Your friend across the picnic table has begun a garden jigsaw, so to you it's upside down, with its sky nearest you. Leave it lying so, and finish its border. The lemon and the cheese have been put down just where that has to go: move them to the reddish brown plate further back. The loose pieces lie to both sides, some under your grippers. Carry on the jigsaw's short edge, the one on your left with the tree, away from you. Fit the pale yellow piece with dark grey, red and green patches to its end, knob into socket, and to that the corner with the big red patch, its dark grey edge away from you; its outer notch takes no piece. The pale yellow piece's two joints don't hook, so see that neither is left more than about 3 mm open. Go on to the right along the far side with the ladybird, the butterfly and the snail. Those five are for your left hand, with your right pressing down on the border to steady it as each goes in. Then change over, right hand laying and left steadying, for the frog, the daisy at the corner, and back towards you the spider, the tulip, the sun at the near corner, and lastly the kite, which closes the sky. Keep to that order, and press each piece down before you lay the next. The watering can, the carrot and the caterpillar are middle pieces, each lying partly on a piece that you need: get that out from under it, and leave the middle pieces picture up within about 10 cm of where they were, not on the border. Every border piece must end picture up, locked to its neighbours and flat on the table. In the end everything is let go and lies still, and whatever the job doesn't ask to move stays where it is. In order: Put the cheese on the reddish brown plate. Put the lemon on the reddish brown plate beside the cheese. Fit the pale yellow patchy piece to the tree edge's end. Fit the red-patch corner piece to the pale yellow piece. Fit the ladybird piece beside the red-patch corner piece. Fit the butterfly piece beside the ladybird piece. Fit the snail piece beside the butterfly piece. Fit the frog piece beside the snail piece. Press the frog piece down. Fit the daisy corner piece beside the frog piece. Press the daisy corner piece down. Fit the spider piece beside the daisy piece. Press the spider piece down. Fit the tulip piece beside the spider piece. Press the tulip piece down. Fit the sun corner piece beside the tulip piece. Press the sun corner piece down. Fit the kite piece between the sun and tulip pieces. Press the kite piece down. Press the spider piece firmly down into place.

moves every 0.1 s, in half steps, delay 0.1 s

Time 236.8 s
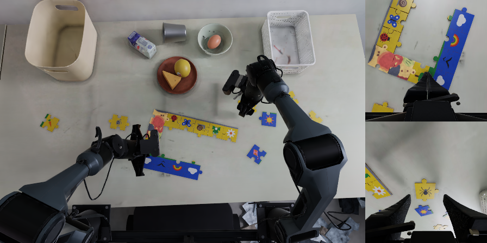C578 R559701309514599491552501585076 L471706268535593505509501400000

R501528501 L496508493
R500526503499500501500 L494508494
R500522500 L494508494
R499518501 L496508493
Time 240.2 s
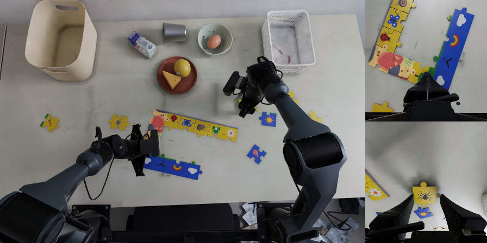C578 R560702309514599491552500585061 L471706268535593505509501400000

R500484500 L496508493
R500494500 L496508493
L496508493
L496508493
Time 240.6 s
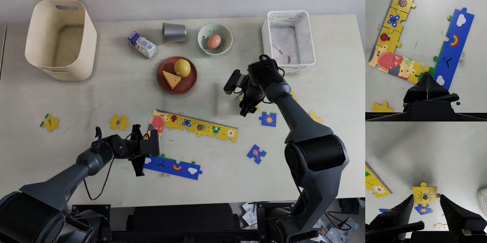C578 R560700309514599491553500585061 L471706268535593505509501400000

L496508493
L494508494
R496496493500484500500 L494508494
R492492486500466500500 L496508493
R486494474501454499500 L496508493
R479500470501448499500 L496508493
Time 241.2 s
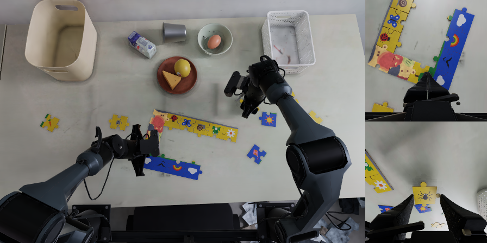C578 R560698307515599491544501590061 L471706268535593505509501400000

R476506470501448499500 L494508494
R476506470503448500500 L496508493
R478506469504448499500 L496508493
R478506469504448499500 L496508493
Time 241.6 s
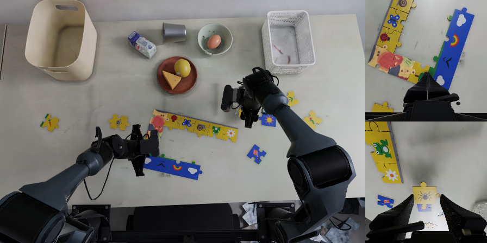C578 R557698301517598495517502599061 L471706268535593505509501400000

R476506470503448500500 L494508494
R476504470503448500500 L494508494
R476506467503448500500 L496508493
R476506467503448500500 L496508493
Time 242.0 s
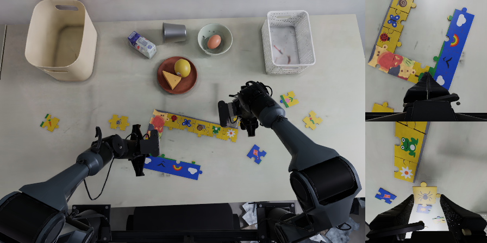C578 R553698296517599501488502599061 L471706268535593505509501400000

R476506467501448499500 L496508493
R476506467501448499500 L496508493
R476504467503446500500 L496508493
R476506467503446500500 L494508494
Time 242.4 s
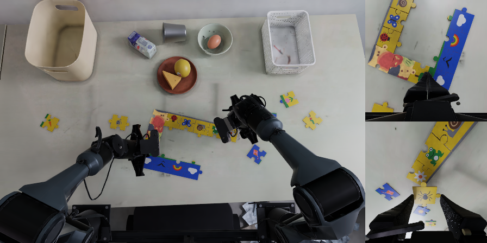C578 R549698290516599505460502592061 L471706268535593505509501400000

R476506467503446500500 L494508494
R476506467503448500500 L496508493
R476506465503448500500 L496508493
R476506465503448500500 L496508493
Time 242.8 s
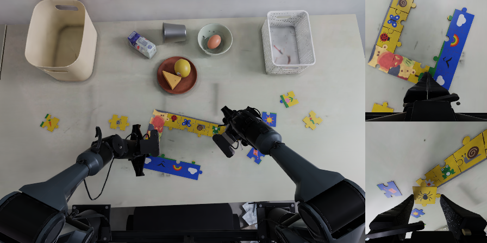C578 R546698284513599510435501576061 L471706268535593505509501400000

R476506465501448499500 L494508494
R476504465500448500500 L494508494
R476510465501448501500 L496508493
R478514466501452501500 L496508493
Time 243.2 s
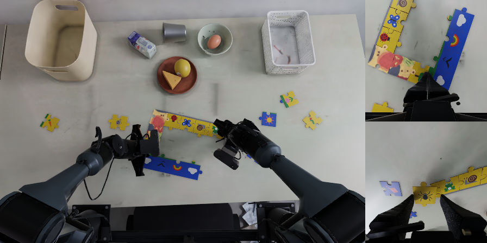C578 R543698278510599513416501554061 L471706268535593505509501400000

R480514474501464501500 L496508493
R483516480501468501500 L496508493
R486516483501468501500 L496508493
R487518484501468501500 L494508494
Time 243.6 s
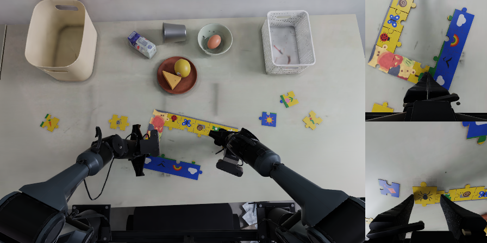C578 R540699274507599516406501535061 L471706268535593505509501400000

R490514487500478500500 L494508494
R492512491500488503500 L494508494
R493514490 L496508493
R494516491 L496508493
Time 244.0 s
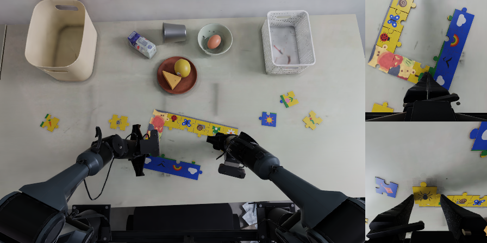C578 R539701273505598517403501524061 L471706268535593505509501400000

R494516491 L496508493
R494514491 L496508493
R496516490 L496508493
R497516492 L494508494
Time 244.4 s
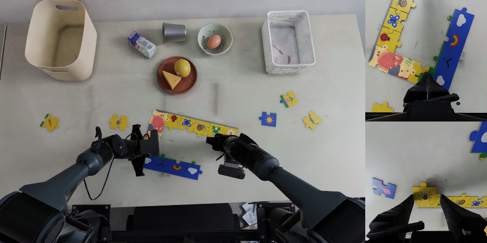C578 R538701273504598517403500523061 L471706268535593505509501400000

R499518490 L494508494
R500516492 L496508493
R500516492 L496508493
R500514494 L496508493
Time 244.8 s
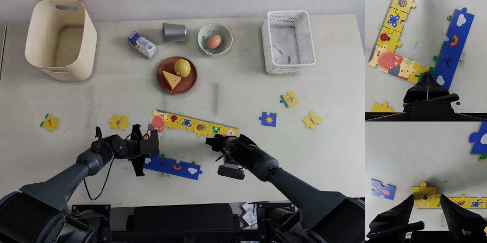C578 R538702272503598518403499522061 L471706268535593505509501400000

R501514493 L496508493
R500510494 L496508493
R500506497 L494508494
L494508494
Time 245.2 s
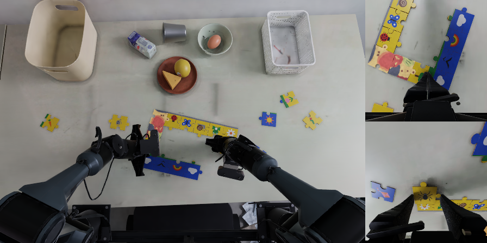C578 R538703272504599517403500523061 L471706268535593505509501400000

L494508494
L496508493
L496508493
L496508493
L496508493
L494508494
R499502499 L494508494
R500504497 L496508493
R499506496 L496508493
R497506497 L496508493
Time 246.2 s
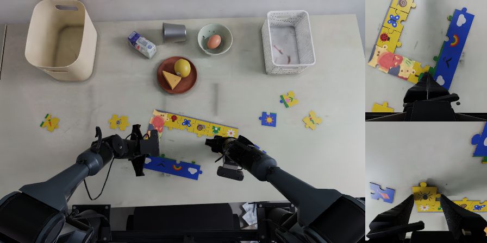C578 R538704271504599516403500523061 L471706268535593505509501400000

R496504499 L496508493
R497504500 L494508494
L494508494
R500504500 L496508493
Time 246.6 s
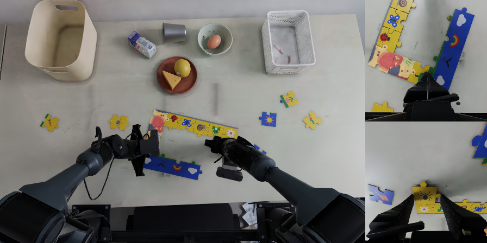C578 R537705271504599516403500523061 L471706268535593505509501400000

L496508493
R500504500 L496508493
R500504500 L496508493
R500506500 L496508493
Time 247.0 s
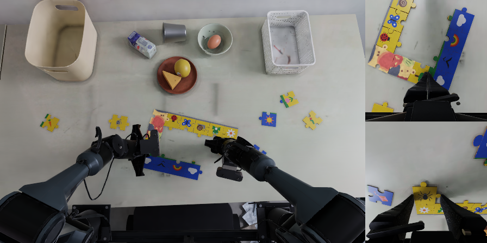C578 R537705271504599516403500523061 L471706268535593505509501400000

R499504501 L494508494
L494508494
L496508493
L496508493
L496508493
L494508494
L494508494
L496508493
L496508493
L496508493
L494508494
L494508494
L496508493
R500502500500500500490 L496508493
R500500500 L496508493
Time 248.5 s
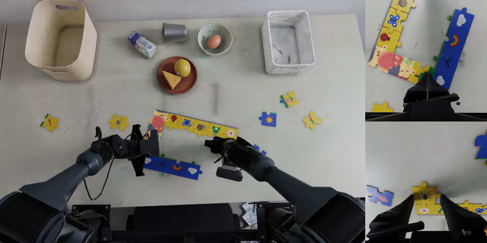C578 R537705271504599517403500523061 L471706268535593505509501400000

R500500500500500500510 L496508493
R499500501500500500510 L494508494
R500500500500500500506 L494508494
R504500499 L496508493
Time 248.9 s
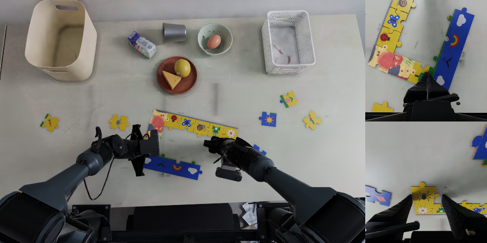C578 R536705271503598517402499522068 L471706268535593505509501400000

R504500499 L496508493
R504500499 L496508493
R504480499 L496508493
R504458499 L496508493
R508462503 L494508494
R514470509 L494508494
R508486509501502501460 L496508493
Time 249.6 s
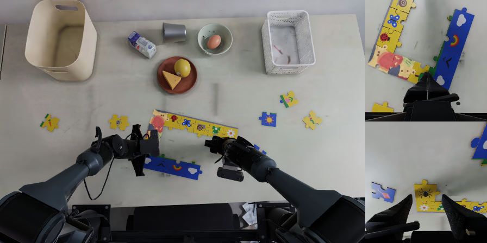C578 R538703271504599516402501522069 L471706268535593505509501400000

R504494507501502501460 L496508493
R499502504501500501462 L496508493
R497506503501500501481 L494508494
R499504501501500501494 L494508494
